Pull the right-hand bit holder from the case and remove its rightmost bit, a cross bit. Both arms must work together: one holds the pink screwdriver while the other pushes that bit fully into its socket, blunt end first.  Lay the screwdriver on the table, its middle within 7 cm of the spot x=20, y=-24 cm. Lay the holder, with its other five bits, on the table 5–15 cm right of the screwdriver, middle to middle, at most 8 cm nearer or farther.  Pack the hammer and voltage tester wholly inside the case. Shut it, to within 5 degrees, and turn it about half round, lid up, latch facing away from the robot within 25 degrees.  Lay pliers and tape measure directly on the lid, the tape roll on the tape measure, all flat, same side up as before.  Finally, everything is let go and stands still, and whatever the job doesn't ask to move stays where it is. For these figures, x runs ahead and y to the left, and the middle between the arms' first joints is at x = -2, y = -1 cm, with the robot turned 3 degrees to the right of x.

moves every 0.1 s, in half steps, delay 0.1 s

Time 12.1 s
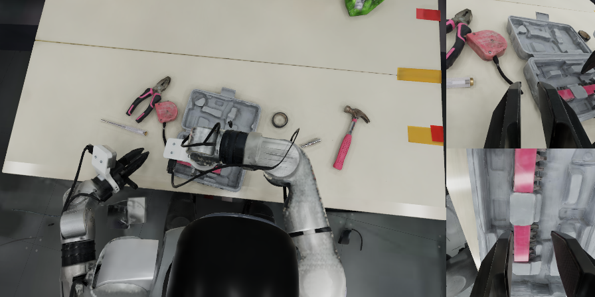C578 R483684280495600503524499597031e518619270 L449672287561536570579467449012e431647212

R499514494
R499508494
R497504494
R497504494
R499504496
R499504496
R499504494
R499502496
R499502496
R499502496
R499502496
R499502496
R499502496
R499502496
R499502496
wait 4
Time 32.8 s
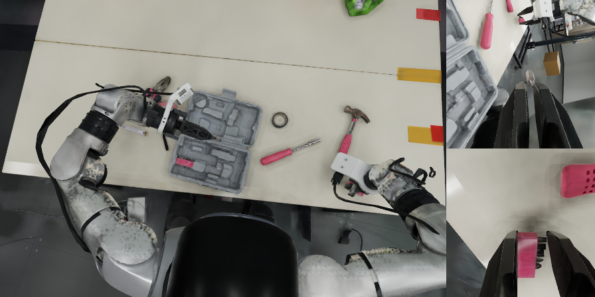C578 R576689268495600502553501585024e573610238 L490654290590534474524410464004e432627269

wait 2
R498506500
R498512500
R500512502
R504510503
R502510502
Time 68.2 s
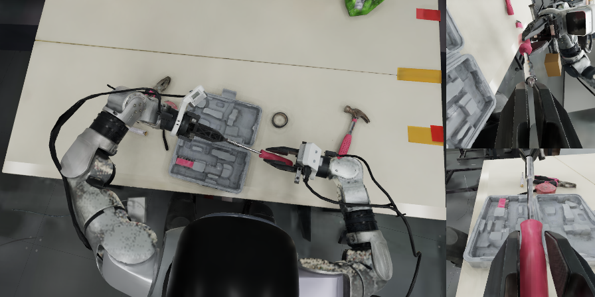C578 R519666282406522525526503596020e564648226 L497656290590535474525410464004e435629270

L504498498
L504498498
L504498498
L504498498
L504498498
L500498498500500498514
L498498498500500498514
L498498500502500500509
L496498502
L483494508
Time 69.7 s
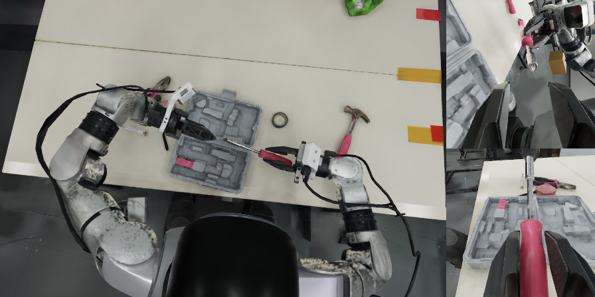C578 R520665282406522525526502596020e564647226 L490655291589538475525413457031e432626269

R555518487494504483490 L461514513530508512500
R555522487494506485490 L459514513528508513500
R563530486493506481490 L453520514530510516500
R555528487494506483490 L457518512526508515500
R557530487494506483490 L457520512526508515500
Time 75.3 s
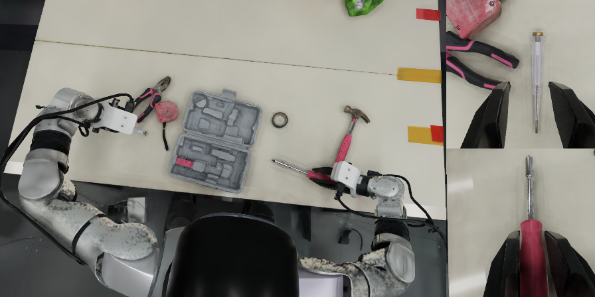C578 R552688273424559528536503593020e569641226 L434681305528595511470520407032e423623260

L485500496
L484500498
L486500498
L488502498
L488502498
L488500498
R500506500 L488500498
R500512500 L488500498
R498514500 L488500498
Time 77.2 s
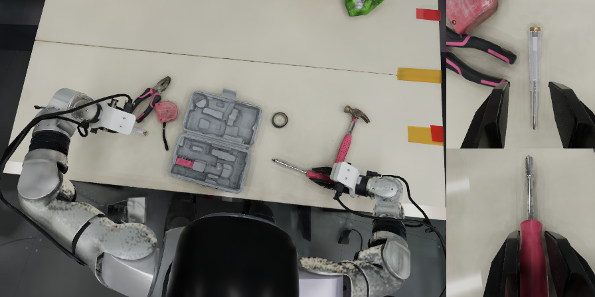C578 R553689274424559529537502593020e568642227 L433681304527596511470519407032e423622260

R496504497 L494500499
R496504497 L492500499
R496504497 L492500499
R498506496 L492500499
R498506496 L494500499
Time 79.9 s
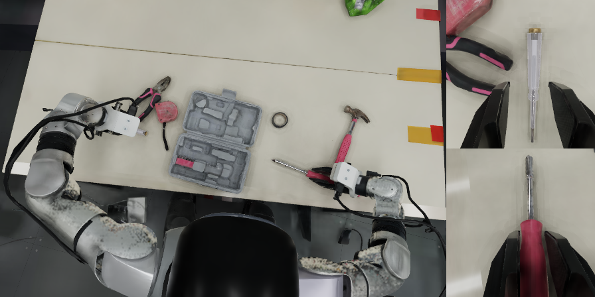C578 R553689274424559529537502593020e568642227 L433686304526596511472519406032e424625261

R498504496 L498516498
R498504496 L496518499
R498504498 L496518497
R498504496 L496518497
R498506496 L496516497
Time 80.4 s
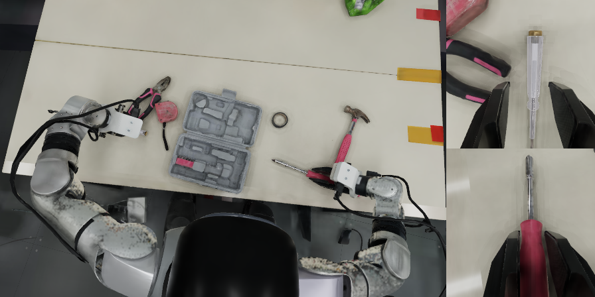C578 R553689274424559529537502593020e568642227 L434689304526596512472519406032e425627261

R498504498 L494516497498498502500
R498504496 L494512497
R498504498 L494508497
R498504498 L494504497
R498504496 L496504497
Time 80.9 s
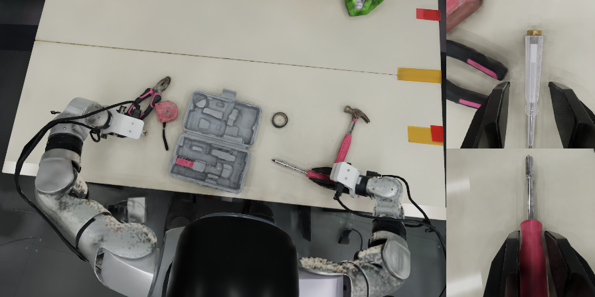C578 R553689274424559529537502593020e568642227 L434691304526596511473519406032e426628262

R498506498 L496502497
R498504498 L496502497
R498504498 L494502497
R496504497 L494504497
R496504497 L494502497
R496504497 L494502497
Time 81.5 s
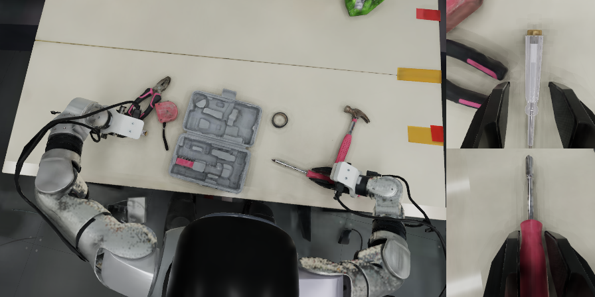C578 R553689274424559529537502593020e568642227 L434691304526596512473519406032e426628262

R498504496 L494502497
R498506496 L494504497
R498504496 L496502497
R498504498 L496502497
R498504498 L494502497
R498504496 L494502497
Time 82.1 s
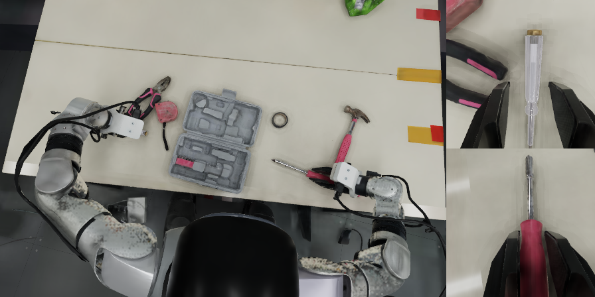C578 R553689274424559529537502593020e568642227 L434691304526596512473519406032e426628262

R498504498 L494504497
R498504498 L494504497
R498506496 L494502497
R498504498 L496502497
R498504498 L496502497
R498506498 L494502497
R498504498 L492502497
R498506498 L494504497
R496504497 L494502497
R496504497 L496506497
R496504497 L496508497
R498506496 L494508499
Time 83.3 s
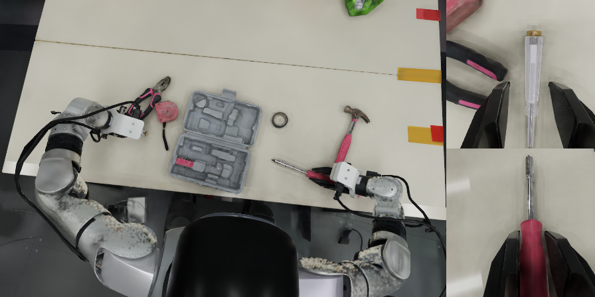C578 R553689274424559529537502593020e568642227 L434691304526596512472519406032e426628262

R498506496 L494506497
R498504496 L494504497
R496504499 L496504497
R498504496 L496504497
R498506496 L494504497
R498504496 L494504497
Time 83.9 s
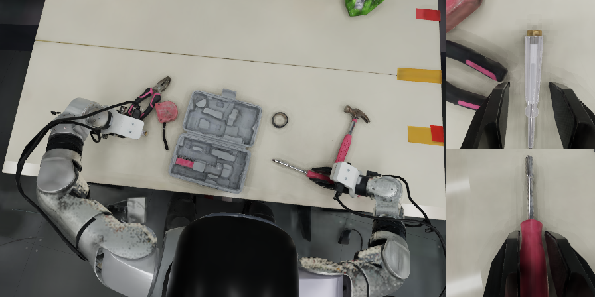C578 R553689274424559529537502593020e568642227 L434692304526596512472519406032e426628262

R498504496 L494504497
R498504496 L494504497
R498504496 L494506497
R498504496 L494504497
R498504496 L494504497
R498506496 L496504497
R498504496 L494504497
R498504498 L494504497
R498504498 L494504497
R498504498 L494504497
R498504498 L494504497
R498504498 L494504497
R498504498 L494504497
R498504498 L494504497
R498504498 L494504497
R498504498 L494504497
R498502498 L494504497
R498502498 L494504497
R498502498 L494502497
R498502498 L496500497
R498502498 L496500497
R498502498 L494500497
R498502498 L496500499500498500469
R498502498 L496500499500498500469
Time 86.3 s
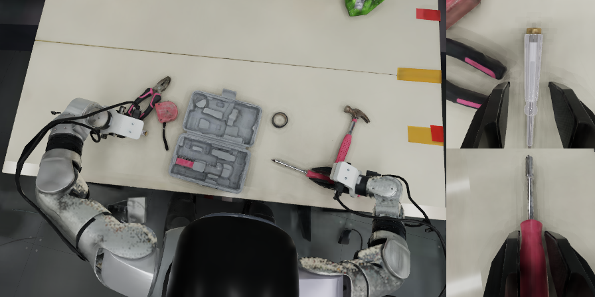C578 R553689274424559529536502593020e568642227 L434692304526596512473519406024e426628262

R498502498 L496500499500500500484
R498502498 L498500498500500500490
R498502498 L498500498500500500490
R498502498 L498500500500498500490
R498502498
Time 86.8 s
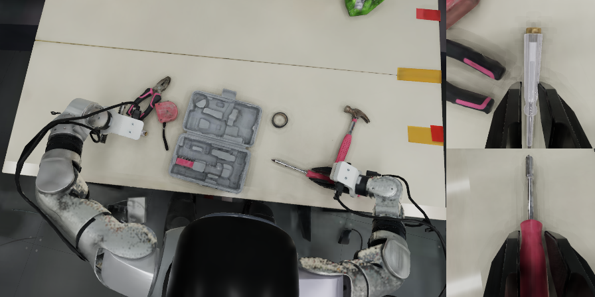C578 R553689274424559528536502593020e568642227 L434692304526596511473519406011e426628261

R498502498
R498502498
R498502498
R498502498
R498502498
R498502498
R498502498
R498502498500500500514 L502474498
R498502498500500500514 L502448498500502500490
R500476498502498500512 L518452496503518506490
R501444506506498497500 L536472497505534507490
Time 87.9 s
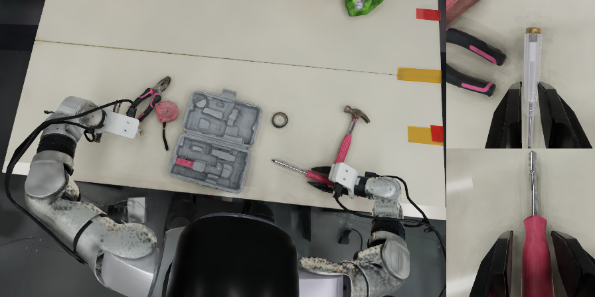C578 R552690272425560527536504593033e568642227 L432687303524596512473518405011e423625260

R508440513514490486500 L540484497508544513490
R509448523523482477500 L535490493508544515490
R513462525524478471500 L535490493508546515490
R517464524524474467500 L536490495506546515490
R517468524524474465500 L534490496506546515490
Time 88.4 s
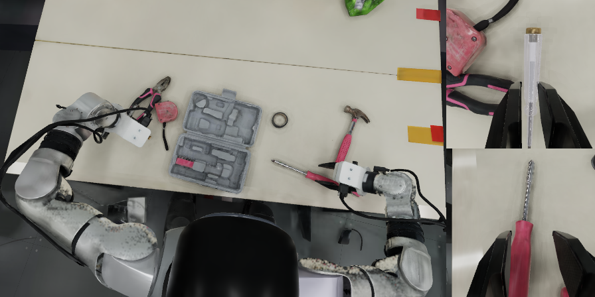C578 R555682274432569524525491596034e572634224 L440683302520598509445519419011e423621260

R517468524524472465500 L531492494506546515490
R515470524522472465500 L533492494506546513490
R515470526520472465500 L534492496506546513490
R517474524518470465500 L534492496506548513490
R517478524516470466500 L532492496506548513490
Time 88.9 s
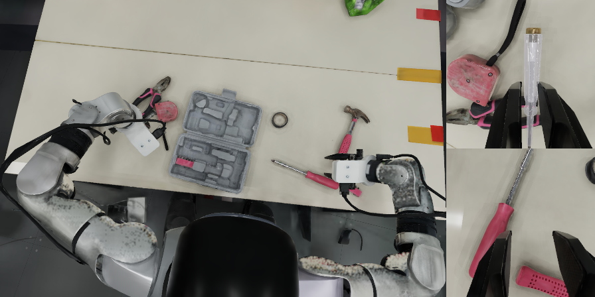C578 R559677278447582522500474597034e574629227 L446682300513599507420515442011e424620262

R517482522512468466500 L530492496506548513490
R517484522510468464500 L530494496506548513490
R519486524510468464500 L530494496506548513490
R521490522508468465500 L530494496504548514490
R521492523508468467500 L528494498504546514490e516512516
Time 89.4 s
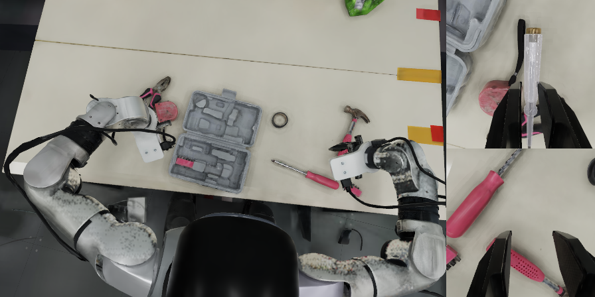C578 R562675283466592518469471591034e573628232 L452681299507600507404508473011e426620265

R521494523508468467500 L528494498504546514490e518512516
R523496523506468467500 L528490500506546511490
R525498525504466467500 L526490501506548511490
R527502525504466467500e489486538 L526492501506548511490
R529504522504466467500e488486536 L526494499504548512490
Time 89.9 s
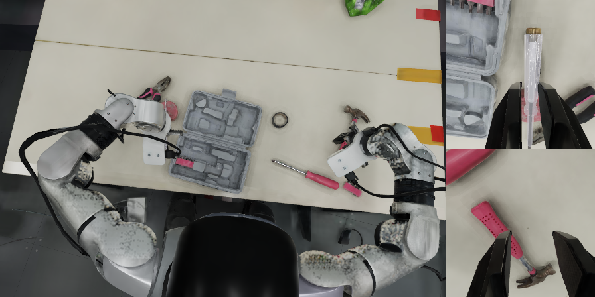C578 R566675289485598516441479578034e571627240 L458680298501600506400501506011e430622268

R533510520502464469500 L526494499504548512490
R533512522502464469500 L526494499504548512490
R537514521500464470500 L524496499504548512490
R539514521500464470500 L524496499504548512490
R545518518500464470500 L524496499504548512490
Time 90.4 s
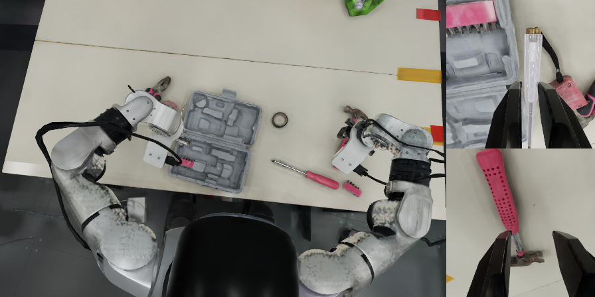C578 R573677294504598517418493557034e568625248 L463679297496600508409493540011e435622272

R549522518500464470500 L524496499504548512490
R536514510499476480500 L524496499504548512490
R521502503498488488500 L524496499504548512490
R506496501 L524496501504548512490
R502492504 L522496501504548514490
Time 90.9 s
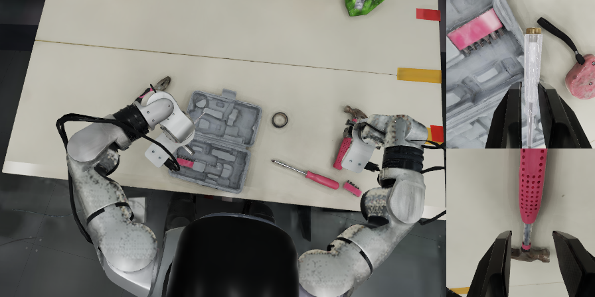C578 R579681297515597519409506541034e565624253 L468679296492599509428487569011e441623275

R499492506 L522496501504548514490
R499492506 L522494501504548512490
R499492506 L522496501506548511490e528484513
R499492506 L523494503506548511490e528482513
R499492506 L521498503506548511490
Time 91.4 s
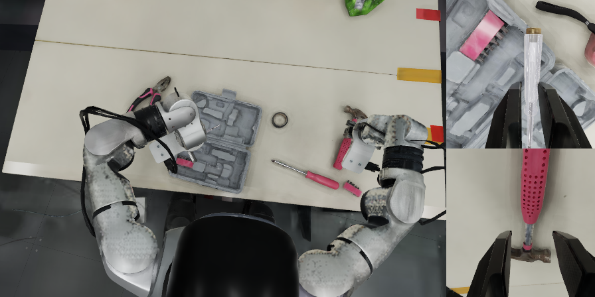C578 R579681297515597518409506541034e565624253 L473679294488598513457483589011e447623278

R499492504 L520502499504548512490
R499494504 L523498503506546511490
R499494504 L523496503506548513490
R499492504 L521498503506544513490
R499494504 L519500504507540511490
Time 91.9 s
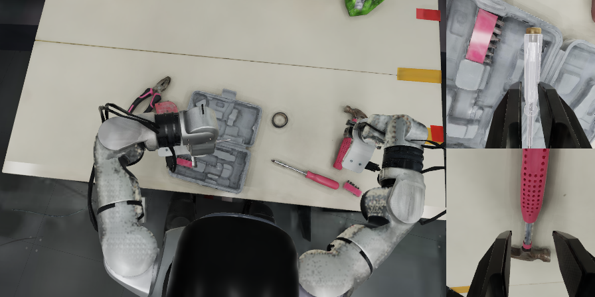C578 R579681297515597519409506540034e565624253 L477680293485598516490483598011e453620280

R499494504 L517500504507534507490e523468507
R499494504 L519498504507534507490e525462507
R499494504 L518502500503534508490
R499494504 L514506498503532508490
R499494504 L511500505504520503490
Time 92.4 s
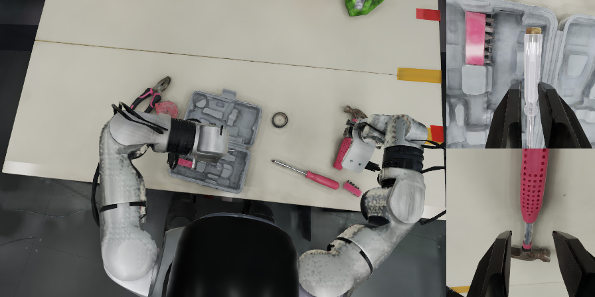C578 R579681297515597519409506540034e565624253 L480680292483596521516482597011e458615281

R499494504 L509496507506512501490e512486500
R499494504 L509496509506506499490e510486501
R499494504 L509496505504504499490
R500496502 L506498503
L507496505
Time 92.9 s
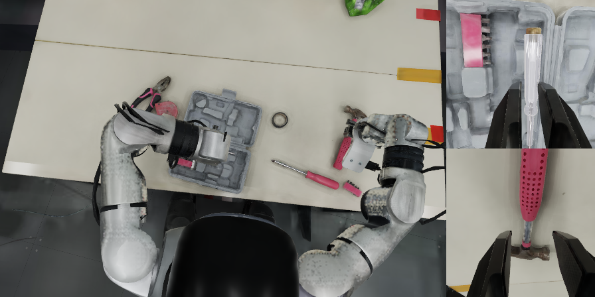C578 R579681297515597519409506540034e565623253 L480681292484596522521482596011e459613281

L507494507504504499490
L507494507504504499490
L507494507504504499490
L507494509504504499490
L507494509504504499490
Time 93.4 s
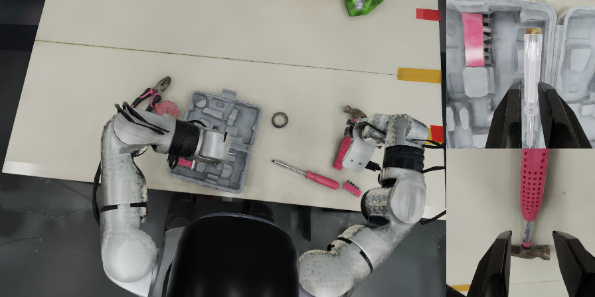C578 R579681297515597519409506540034e565623253 L481681291484596522521482596011e459613281

L505496507
L505496507
L505496507
L505496507
L505496507
L505496507
L505496507
L505496507
L505498505
L502500504
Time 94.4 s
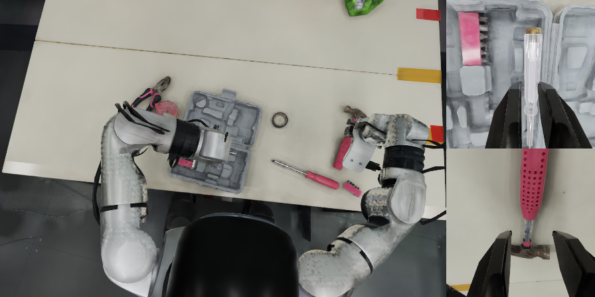C578 R579680297515597519409506540034e565623253 L481680292484596523522481596011e459613281

hold
hold
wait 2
R502516500 L497506504
R502530498 L493512507
R507538495 L493514509
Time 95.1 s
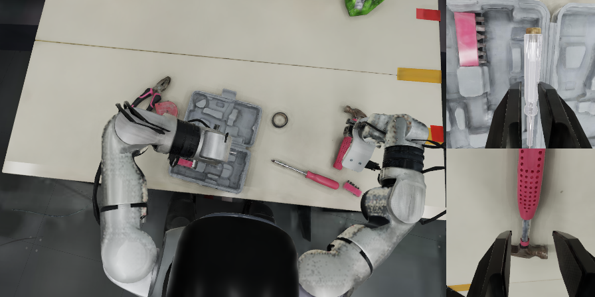C578 R579681298514597520408505540034e565624253 L481681293484596524523480595011e460613281

R507528491 L493512505e508486499
R505524493 L494512503e512484500
R503524494 L496514497
R505526493 L495518495
R505520493 L496510497
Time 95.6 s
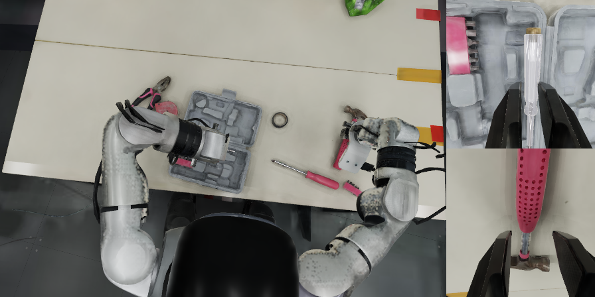C578 R579686298514597521408505540034e564626253 L481683294485596525524479595011e461611281

R505520493 L496508497e510490499
R503522494 L498504496e514484498
R503524494 L496504497
R505522491 L494504497
R505514491 L496502499
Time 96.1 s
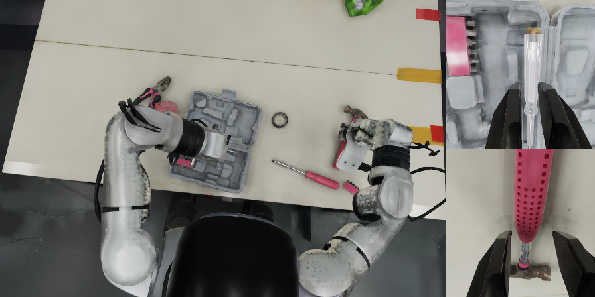C578 R579689298514597521408504540034e563627254 L480684294485596524524480595011e462609281

R505510491
R503508492
R503508492
R503508494
R503508494
R503506494
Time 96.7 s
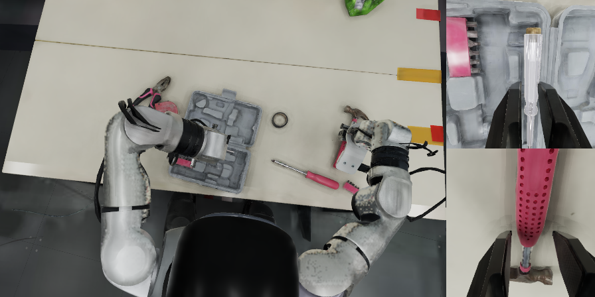C578 R579690298514597521408505540034e563628254 L480684294485596524524480595011e462609281

R503506496
R503506494
R503506494
R501504496
R503506496
R503506494
R503506494
R501504496
R503504496
R501504496
R501504496
R501504496
R501504496
R501504496
R501504496
R501504496
R501504496
R501504496
R501504496500500500466
R502504498500500500466
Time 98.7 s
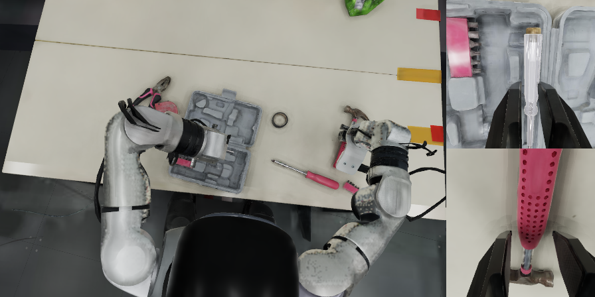C578 R579690297514597520408505540028e563628254 L480684294484596524523480595011e462609281

R502502500500498500480
R502502498500500500480
R500502498500500500480
hold
hold
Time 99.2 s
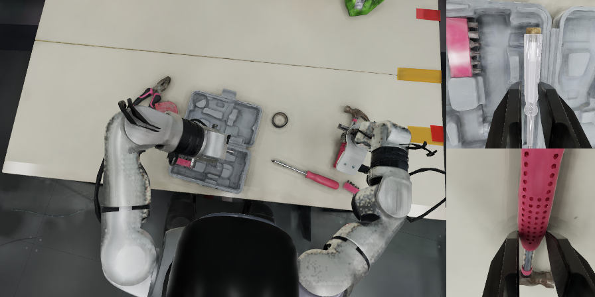C578 R580691297514597520408505539021e563628254 L480684294484596524523480595011e462609281

hold
hold
L500506500
L500512498502498500490
L500512498
L499514496
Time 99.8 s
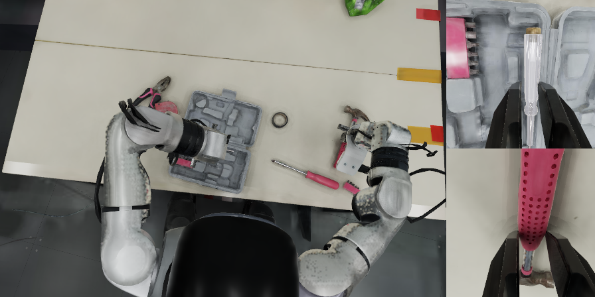C578 R580691297514597520408505539021e563628254 L480685294484596525523479595011e462610281

L500512498e514498500
L502510498e512496498
L499506496
L498504498
hold
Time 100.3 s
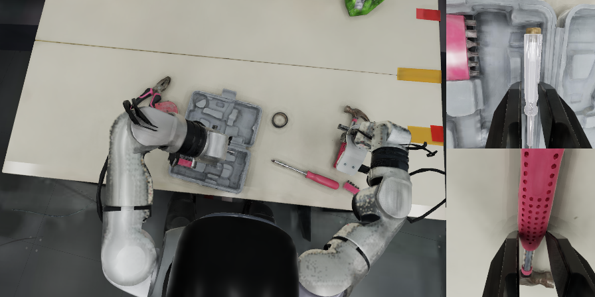C578 R580691297514597520408505539021e563628254 L480686294484596525522479595011e464610281

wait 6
L500504498
L500506498
L500504500500500500514
L500500500500500500506
L500500500
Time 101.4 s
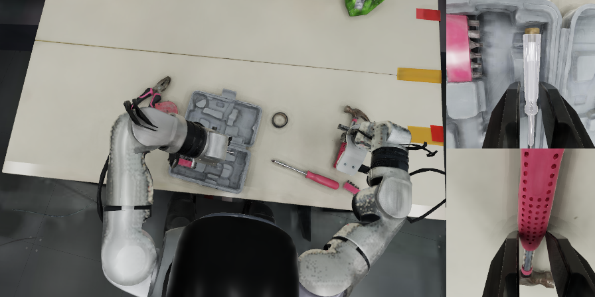C578 R580691297514597520408505539021e563628254 L480687294484596524522480595017e464610281

hold
hold
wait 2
L500476500
L498452502
L482450504495486495500
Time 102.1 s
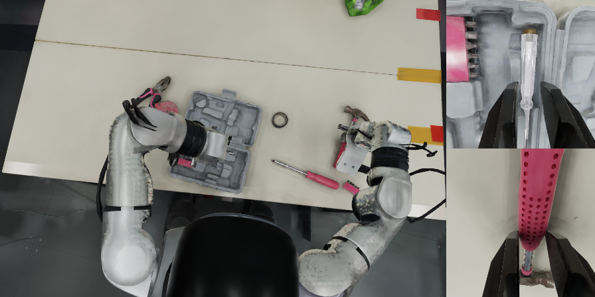C578 R580691297514597520408505539021e563628254 L480685295484596525522479595017e463609281

L466464504491472489500
L457476508490462485500
L459478511492462483500
L459480511492460483500
L457478514492460483500
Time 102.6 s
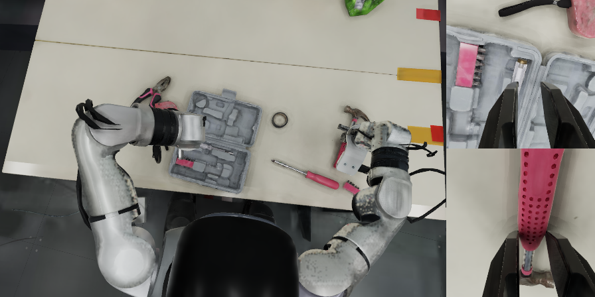C578 R580691297514597520408505539021e563628254 L470678297487598516496483599017e452603279

L456478516492460483500
L456478518494460483500
L474484513500432484500
L491492511504404487500e492506497
L506496499502382486500
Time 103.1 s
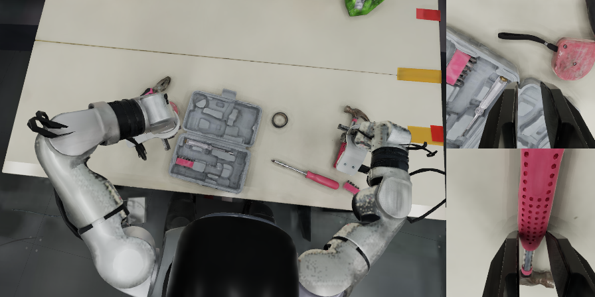C578 R580691297514597520408505539021e563628254 L461674300494599510455488589017e442601275

L506496497504376485500
L507498495504374483500
L505498495502372486500
L506498497502372486500
L505498495502374486500
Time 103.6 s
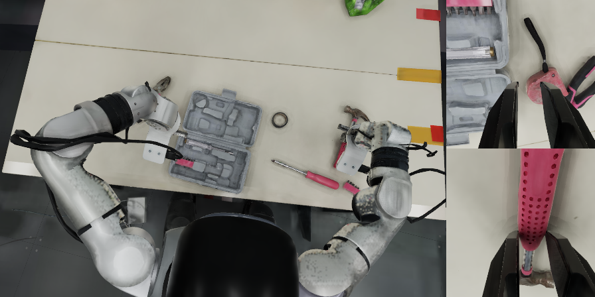C578 R580691297514597520408505540021e563628254 L461674299494599509402492516017e439603274

L504498498504374485500e472520485
L506498497504374487500e476524489
L510494501506374487500
L511488505508376487500
R500472498 L504492501506374487500
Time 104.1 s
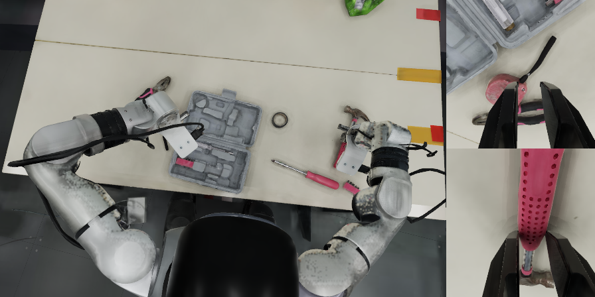C578 R580691297514597520408505540021e563628253 L462675298494600507430501428017e435607272

R496444499 L504494501506374487500
R466442498499512504490 L502496500507382489500
R430454505501522510490 L502494500507390489500
R424468508504522516490 L502492500505416491500
R423466510506526513490 L501486510502446484533
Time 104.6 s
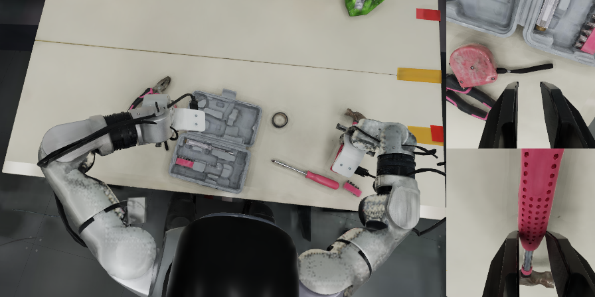C578 R575685293515598514412507547021e566628250 L463676298495600507511507401017e436611273

R420466508506530511490 L500486518501470476534
R420470508506528513490 L503488522501482474520
R418470508506530513490 L507488521500486470500
R418472505504532512490 L507488521500486468500
R424474504503528510490e497496508 L505490520500486470500
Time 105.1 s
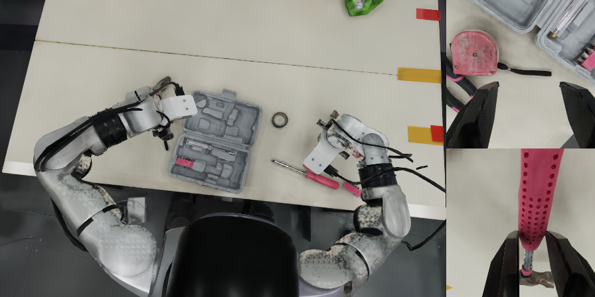C578 R559682292512599510425503566021e566634247 L461674300508600505535502406050e433613271

R426474504503530508490e496490515 L507488521500488470500
R425482498499534506490 L507486523500486468500
R425490496497528510490 L505486522502486471500
R427484497499530508490 L505486522502486469500e486516486
R425484496499532506490 L505486522502484467500e486518486
